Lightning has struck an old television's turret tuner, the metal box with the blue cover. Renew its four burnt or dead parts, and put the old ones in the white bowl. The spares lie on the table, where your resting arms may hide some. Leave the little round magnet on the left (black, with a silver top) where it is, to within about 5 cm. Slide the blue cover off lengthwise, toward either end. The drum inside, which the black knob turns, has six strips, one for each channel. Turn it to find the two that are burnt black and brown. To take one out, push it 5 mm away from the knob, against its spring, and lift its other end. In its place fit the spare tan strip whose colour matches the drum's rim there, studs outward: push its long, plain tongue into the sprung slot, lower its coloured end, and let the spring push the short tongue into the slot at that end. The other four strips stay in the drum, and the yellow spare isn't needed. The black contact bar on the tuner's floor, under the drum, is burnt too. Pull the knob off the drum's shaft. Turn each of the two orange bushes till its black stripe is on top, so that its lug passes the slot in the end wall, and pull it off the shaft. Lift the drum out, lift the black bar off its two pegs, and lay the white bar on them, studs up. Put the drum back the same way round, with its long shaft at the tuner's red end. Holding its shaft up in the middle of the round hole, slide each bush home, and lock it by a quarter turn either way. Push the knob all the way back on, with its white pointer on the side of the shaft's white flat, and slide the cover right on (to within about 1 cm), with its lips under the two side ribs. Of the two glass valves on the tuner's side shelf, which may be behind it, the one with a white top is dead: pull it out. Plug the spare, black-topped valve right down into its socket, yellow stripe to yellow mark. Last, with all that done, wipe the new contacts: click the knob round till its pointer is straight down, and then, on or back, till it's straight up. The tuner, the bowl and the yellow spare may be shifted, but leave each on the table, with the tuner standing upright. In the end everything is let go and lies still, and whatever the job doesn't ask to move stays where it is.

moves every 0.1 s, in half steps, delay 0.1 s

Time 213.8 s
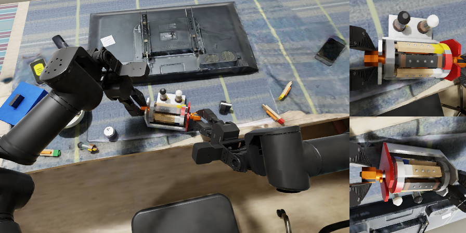C567 R521659318462564567507430571029e620604271 L471659324531595493488497401029e413600253

R491496505e491486515 L498506498
R490494509 L498506498
R489496506 L498506498
R489498502 L498506498
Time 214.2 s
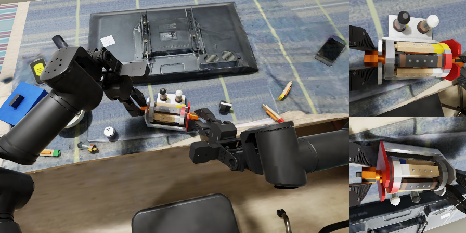C567 R519659319462564567507430571029e619603273 L471659324531595493488497401029e413600253

R493496503 L498506498
R496498501e499490506 L498506498
R498498502 L498506498
R498496502 L498506498
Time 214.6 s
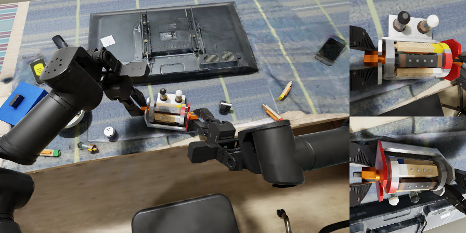C567 R518659319462563567507429570029e618603274 L471659324531595493488497401029e413600253

L498506498
L498506498
L498506498
L498506498
R494498501 L498506498
R489498502 L498506498
R488500502 L498506498
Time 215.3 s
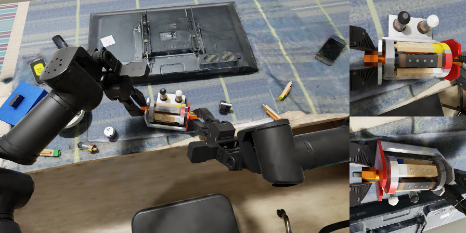C567 R518658319462563567507429571029e617602275 L471659324531595493488497401029e413600253

R488500500 L498506498
R494500499486500502490e500476510 L498506498
R498500498473500504490e511458508 L498506498
R498498500467500505490 L498506498
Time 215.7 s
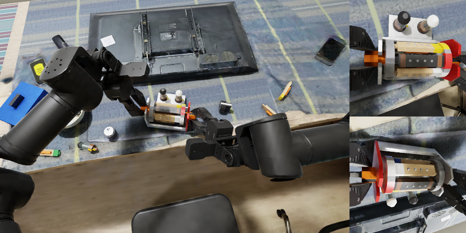C567 R517659319462568563508435575029e616601276 L471659324531595493488497401029e413600253

R498500500463500506490 L498506498
R498500500458500507490 L498506498
R498498498456500507490 L498506498
R498498498454502507490 L498506498
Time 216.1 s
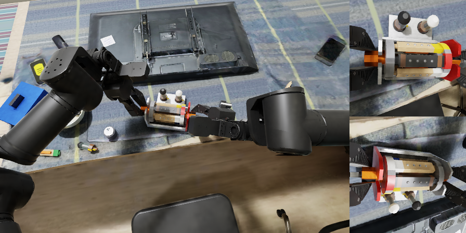C567 R517659319459581541510459591029e619593277 L471659324531595493488497401029e413600253

R498500500452502506490 L498506498
R498500500450500506490 L498506498
R498500500450500506490 L498506498
R498500502452502506490 L498506498
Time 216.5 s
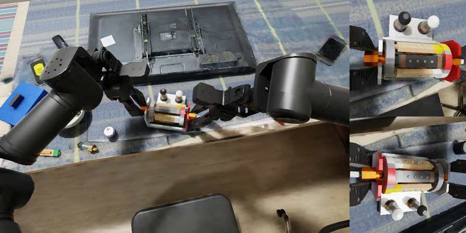C567 R517659318455589510511494599029e617589279 L471659324531595493488497401029e413600253

R498500502452502506490e466506521 L498506498
R498500500452500506490e462510522 L498506498
R496500499450502506490 L498506498
R496500499452502506490 L498506498
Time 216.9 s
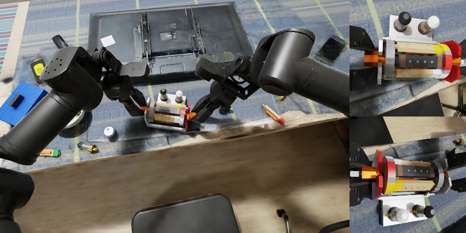C567 R517659317452585478510530595029e611589283 L471659324531595493488497401029e413600253

R498500502455500505490 L498506498
R498500502459500505490 L498506498
R496500501461502504490 L498506498
R496500499465500504490 L498506498
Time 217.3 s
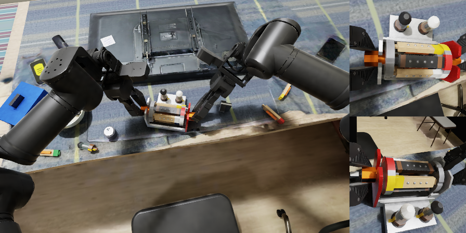C567 R516658317448571452509560580029e601590288 L471659324531595493488497401029e413600253

R496500499467500505490 L498506498
R496500501481500503514 L498506498
R498502502496500499509 L498506498
R498500500500500500507 L498506498
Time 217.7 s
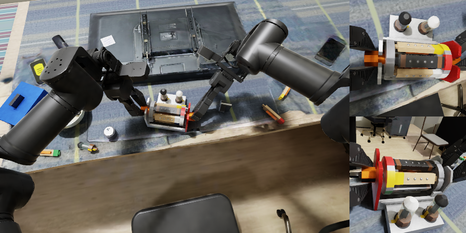C567 R516658317447560441508573568032e592590290 L471659324531595493488497401029e413600253

L498506498
L498506498
L498506498
L498506498
R514490511 L498506498
R525480520 L498506498
R532476530 L498506498
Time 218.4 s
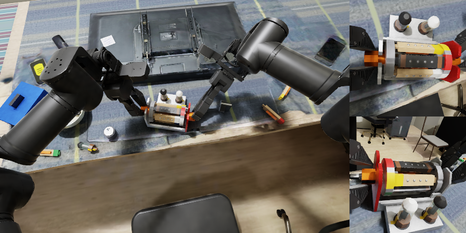C567 R517657318447560440507574567036e593590290 L471659324531595493488497401029e413600253

R532474528 L498506498
R554476529528504503495 L498506498
R576476531556510505495 L498506498
R580474521554510507500 L498506498
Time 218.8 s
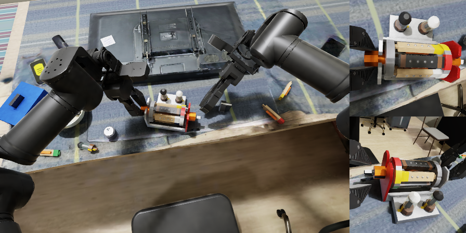C567 R526653324445568451509563577034e601586287 L471659324531595493488497401029e413600253

R567484511546506506500e612508428 L498506498
R557500510540506505500e589514428 L498506498
R555506511539506507500 L498506498
R551518509538506504500 L498506498
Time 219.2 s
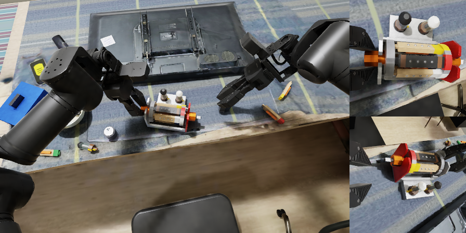C567 R540650329440577480512533594032e625586272 L471659324531595493488497401029e413600253

R552526507538506504500 L498506498
R548534504538506504500 L498506498
R550540504536506502500 L498506498
R529530495518502501500 L498506498
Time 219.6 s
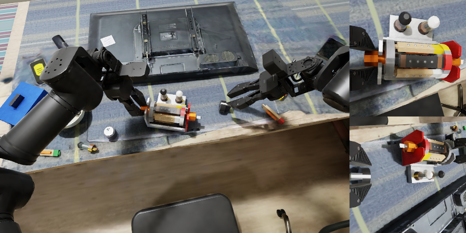C567 R550654333437577508516504599032e637585258 L471659324531595493488497401029e413600253

R510516489 L498506498
R498504498 L498506498
L498506498
L498506498
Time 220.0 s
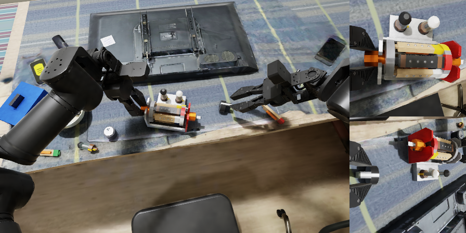C567 R552657332436576511517500599032e640585254 L471659324531595493488497401029e413600253

L498506498
L498506498
L498506498
L498506498
L498506498
R500522500 L498506498
R500544500 L498506498
R500544498 L498506498
R500530498 L498506498
R500520500 L498506498
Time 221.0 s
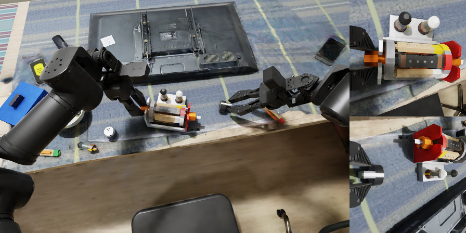C567 R552664332436576511517500599032e639587255 L471659324531595493488497401029e413600253

R500518500 L498506498
R500518500 L498506498
R500520500 L498506498
R500512498500500500467 L498506498
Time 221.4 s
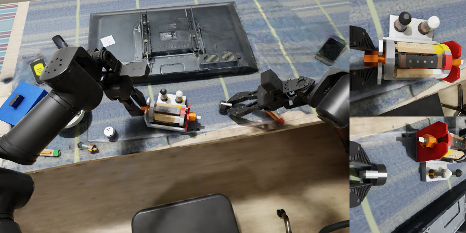C567 R552668332436576511517500599032e639588255 L471659324531595493488497401029e413600253

R500504498500500500467 L498506498
R500500500500500500478 L498506498
R500500500500500500486 L498506498
R502500500500500500486 L498506498
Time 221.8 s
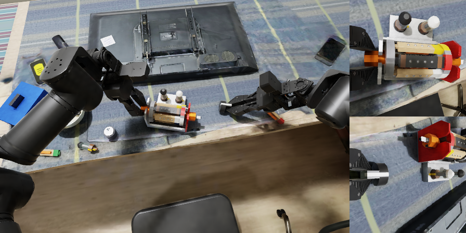C567 R552669332436576511517500599014e638588255 L471659324531595493488497401029e413600253

R502500500500500500486 L498506498
R500486500 L498506498
R500474500 L498506498
R498464502 L498506498
R496464499 L498506498
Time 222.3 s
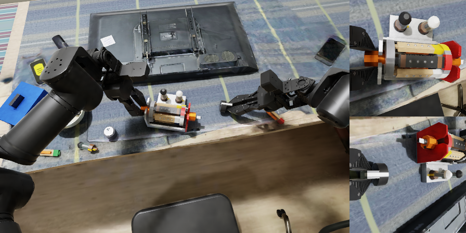C567 R552666331437577511517500599014e639587255 L471659324531595493488497401029e413600253

R479472480502498500490 L498506498
R464480461 L498506498
R454484450502496500490 L498506498
R452486447502494498490 L498506498
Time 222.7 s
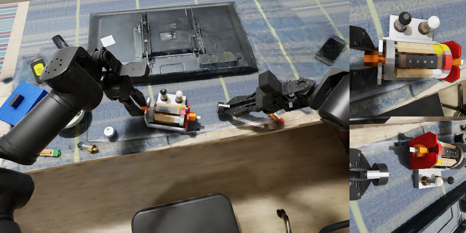C567 R547662326437577511516499599014e640586254 L471659324531595493488497401029e413600253

R452486449502494500490 L498506498
R451486451502494500490 L498506498
R458490473 L498506498
R457492491 L498506498
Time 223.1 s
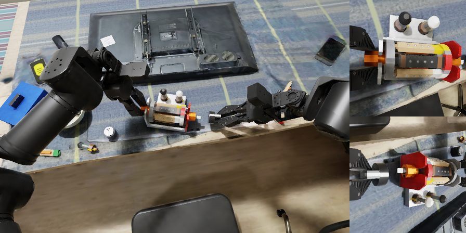C567 R538661316437577509513498599014e640586254 L471659324531595493488497401029e413600253

R476494500 L498506498
R490494500e498512500 L498506498
R500496502e501510496 L498506498
L498506498
